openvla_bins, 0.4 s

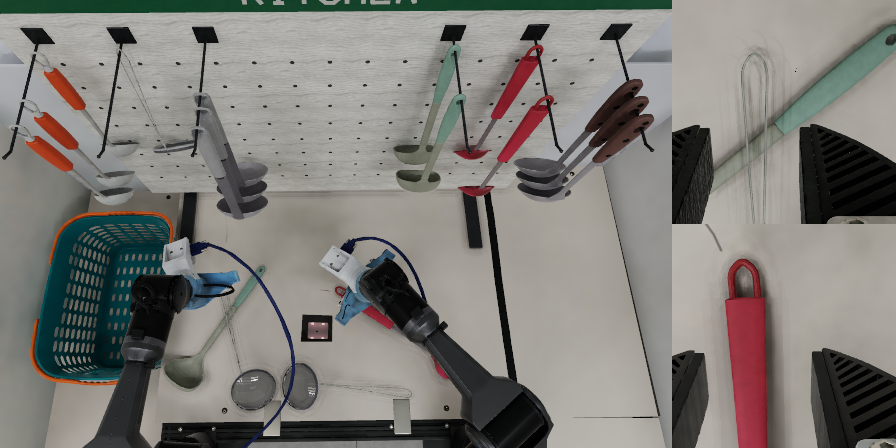R 44 136 920, -14 17 98, 60 -77 22, 40. L -257 138 903, 4 13 99, 94 -34 1, 32. Camera 1021, 1 -32 -95

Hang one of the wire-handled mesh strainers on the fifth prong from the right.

126 130 130 125 129 127 110 130 131 131 123 127 127 84
